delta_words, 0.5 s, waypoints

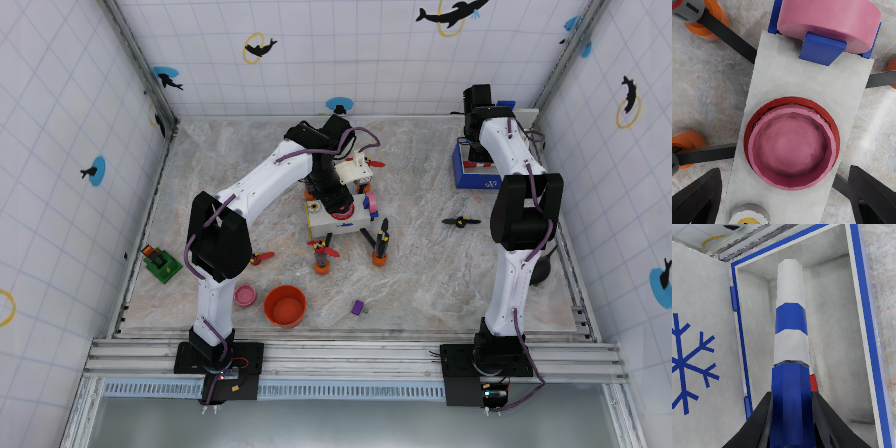R 391 817 681, 48 80 36, -17 48 -86, 19. L -13 802 523, 22 97 11, 40 1 -92, 67. Camera 950, -2 87 49, 100 2 0

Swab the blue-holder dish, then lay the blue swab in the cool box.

R left 2 down 43 away 4 tipaway 1 ccw 1 close 19 L right 7 down 26 near 2 tipnear 1 cw 1 open 1
